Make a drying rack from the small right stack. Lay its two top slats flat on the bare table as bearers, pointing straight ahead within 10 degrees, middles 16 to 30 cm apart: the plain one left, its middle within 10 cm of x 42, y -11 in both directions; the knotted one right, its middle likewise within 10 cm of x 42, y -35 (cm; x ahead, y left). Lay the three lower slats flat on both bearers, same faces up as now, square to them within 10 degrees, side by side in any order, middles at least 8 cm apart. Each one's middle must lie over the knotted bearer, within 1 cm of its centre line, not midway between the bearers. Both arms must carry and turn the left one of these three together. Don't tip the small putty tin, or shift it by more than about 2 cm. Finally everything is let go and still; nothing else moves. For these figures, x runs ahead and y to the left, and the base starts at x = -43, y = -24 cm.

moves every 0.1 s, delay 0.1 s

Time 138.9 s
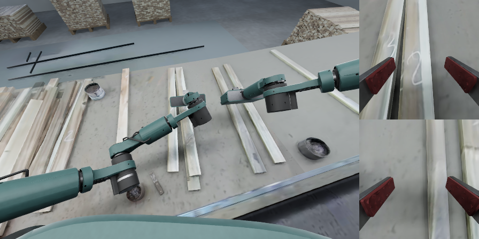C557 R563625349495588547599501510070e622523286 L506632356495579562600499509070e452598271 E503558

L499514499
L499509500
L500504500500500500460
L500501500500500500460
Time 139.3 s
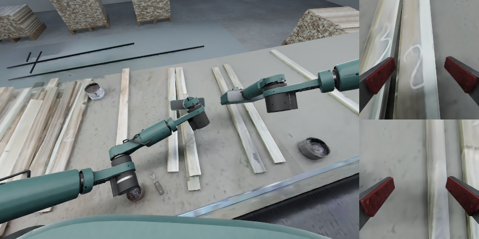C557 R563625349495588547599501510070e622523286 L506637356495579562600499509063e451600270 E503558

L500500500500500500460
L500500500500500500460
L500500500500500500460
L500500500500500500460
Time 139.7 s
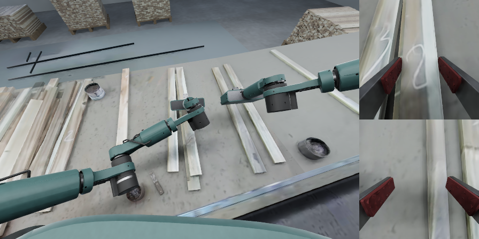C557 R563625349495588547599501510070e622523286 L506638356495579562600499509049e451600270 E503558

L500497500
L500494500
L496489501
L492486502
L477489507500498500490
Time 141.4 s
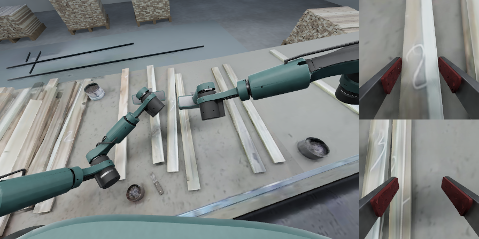C557 R515627344495588547599500510058e582532291 L458638368489579560598499518049e424614273 E503558

R474502496 L500509500
R488501498 L500505500
R497501499e493495496 L500503500
Re495494497
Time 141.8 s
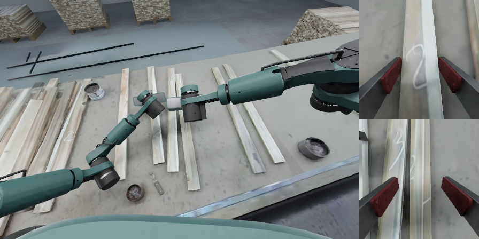C557 R503628342495588546600500510058e571536289 L458642368490579560598499518049e424615272 E503558

hold
hold
hold
R500502500 L500500500500500500522
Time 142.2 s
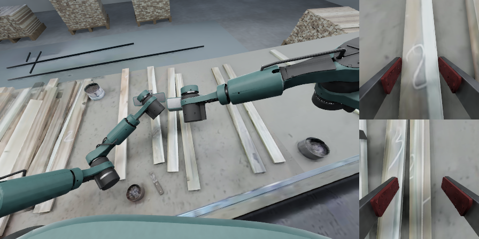C557 R503628342495589546600500510058e571534289 L458642368490579561598499518049e424615272 E503558

R500504500 L500499500500500500522
R500508501 L500495500500500500517
R500512500 L500490500
R500516500 L500482500
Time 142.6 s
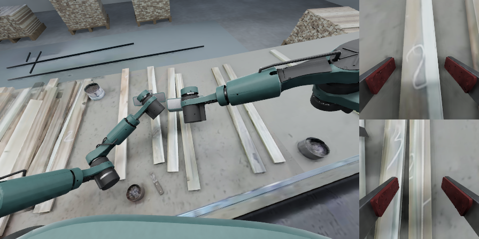C557 R503630343495588546600500510058e570536289 L458641368490579561598499518070e424615272 E503558

R500518500 L500474500
R500519500 L501472500
R500519500 L501473500
R500517499 L500481500
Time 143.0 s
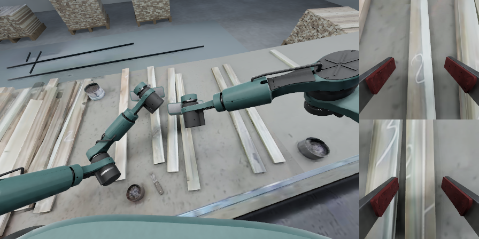C557 R503638343495588546600500510058e569540289 L457631368489579561598499518070e425612275 E503558

R500514499 L500489501
R500509500 L500495500
R500506500
R500503500500500500460
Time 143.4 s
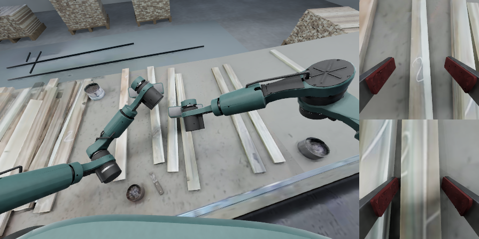C557 R504643343495588546600500510058e568544289 L457626368489579561598499518070e426610276 E503558

R500501500500500500460
R500500500500500500460
R500500500500500500460
R500500500500500500460
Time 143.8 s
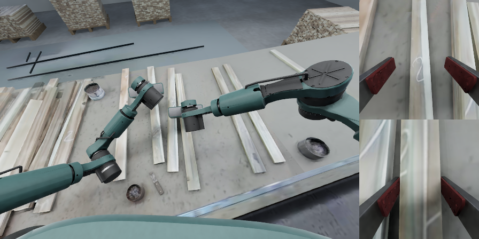C557 R503643343495588546600500510049e568544289 L457626368489579561598499518070e426610276 E503558

hold
R500496500
R500491500
R503484501
R506479502
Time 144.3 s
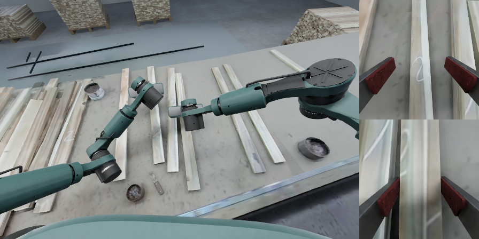C557 R503641342495589546600500510049e569542289 L457626368489579561598499518070e426610276 E503558

R518480506
R528483508
R541490512
R550496515
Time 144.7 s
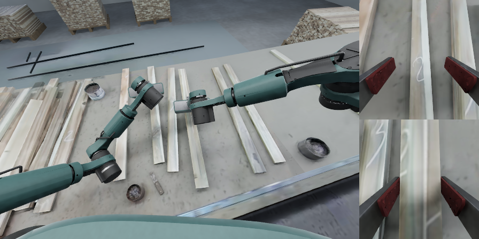C557 R512634345495589546599500510049e577536291 L457626368489579561598499518070e426610276 E503558

R561499517
R566499519
R571499520500500500490 L508501496497501499500
R575499521 L515501492493502499500
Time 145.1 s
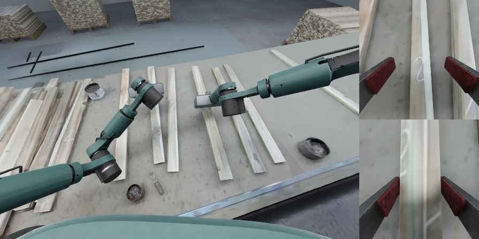C557 R537634352495589546599500511049e597531292 L458626368490579560598499518070e427609277 E503558

R576499521 L529501484486504498500
R575500521500500500490 L540501478480505497500
R570500519 L547499475477506496500
R566500517 L549498473476506497500
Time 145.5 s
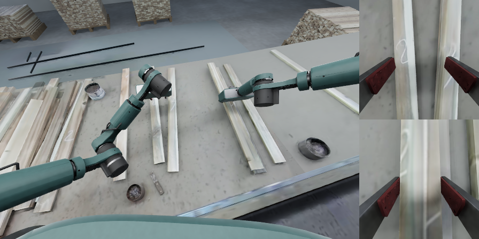C557 R568634361495589546599500512049e619529289 L471628360496591540599500512070e436599280 E503558

R557501515 L542497478480505498500
R550502513 L534497482484504498500
R538505510 L520498490492502499500
R527508508 L507497497498501500500
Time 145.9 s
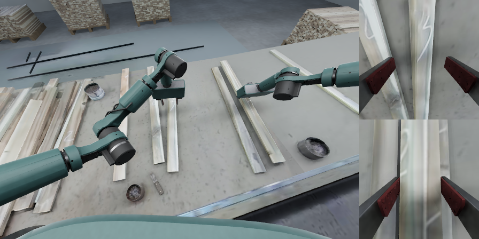C557 R591635367495589546599500512049e632531285 L486628351500599514600500505070e446582285 E503558

R515510504 L502499499
R506510501e505510500
R501508500
R500507500
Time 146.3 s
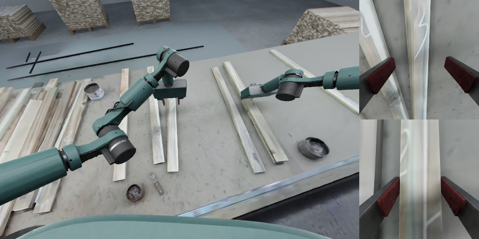C557 R596638368495589546599500512049e635535284 L487628351499599513600500505070e447580285 E503558

R500504500
hold
hold
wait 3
R500500501500499500522
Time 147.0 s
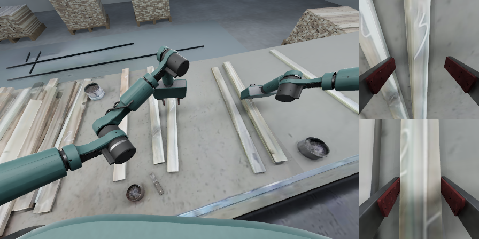C557 R596639369495589546599500512049e635535284 L487628351499599513600500505070e447580285 E503558

R500499501500499500522
R500495500500500500517
R500492499
R500484500
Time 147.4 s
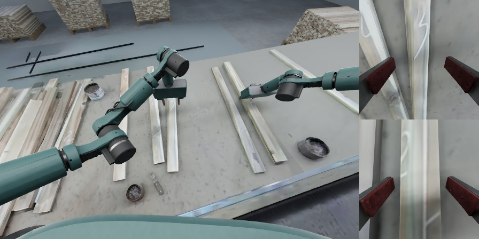C557 R596638369494589546599500512070e635535284 L487628351499599513600500505070e447580285 E503558

R500478500
R495478498
R490482496
R479489490
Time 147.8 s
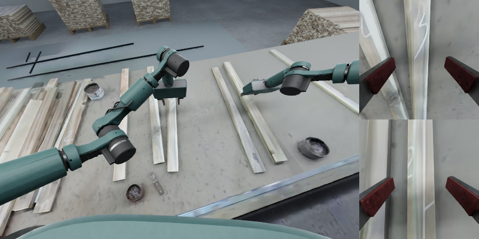C557 R595630368495589546599500511070e636530283 L487628351499599513600500505070e447580285 E503558

R469496485501500500500
R457499479502499500500
R450500475502499500500
R441500471502499499500
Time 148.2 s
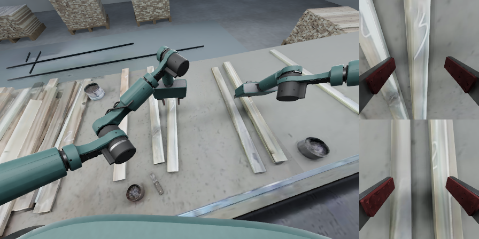C557 R581628361494588548600501509070e630526284 L487628351499599513600500505070e447580285 E503558

R435500468503499499500
R428500465503499500500
R425500463502499499500
R423499462502499499500
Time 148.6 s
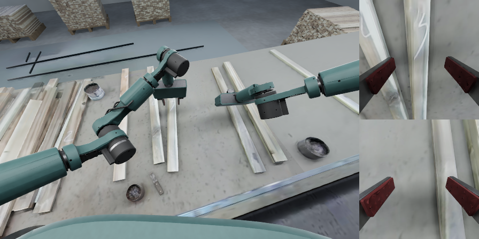C557 R553628347495586552600501507070e613525288 L487628351499599513600500505070e447580285 E503558

R422500461503500500500
R424501462
R426501462502499499500
R433500466503500500500
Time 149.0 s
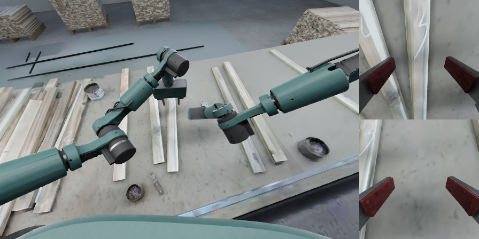C557 R522627331496584555600500507070e587528290 L487628351500599513600500505070e447580285 E503558

R437500467
R446500472501500499500
R453501475501500499500
R465501481
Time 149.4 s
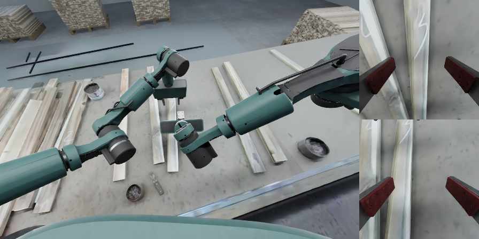C557 R497627319497582558600500506070e564532285 L487628351500599513600500505070e447580285 E503558

R474501486501499500500
R486500492
R495500497
hold
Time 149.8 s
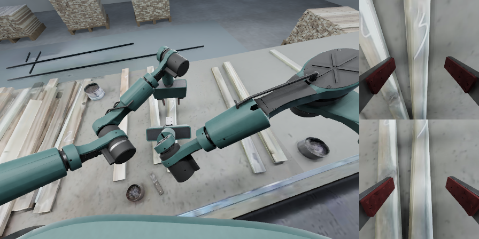C557 R488627313496581559600501506070e555535281 L487628351500599513600500505070e447580285 E503558

hold
hold
hold
R500503500 L500503500
R500506500 L499506500
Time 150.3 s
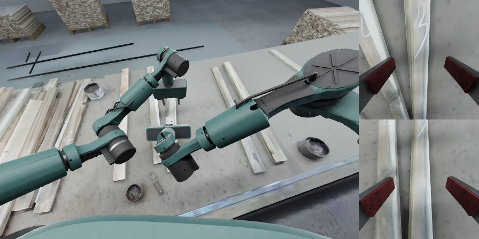C557 R488627314496581558600501506070e555535281 L487628351500599513600500505070e447581285 E503558

R500512500 L499512500
R501517501 L499517499
R501521500 L499521499
R500523500 L499523500
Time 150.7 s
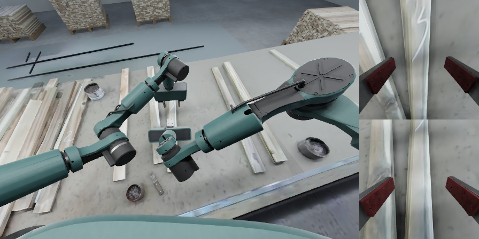C557 R489633314497581559600500506070e554538281 L487633351500599513600499505070e447583284 E503558

R499521499 L499522500
R499519499 L499520499
R499513499 L499514499
R500509499 L500509500
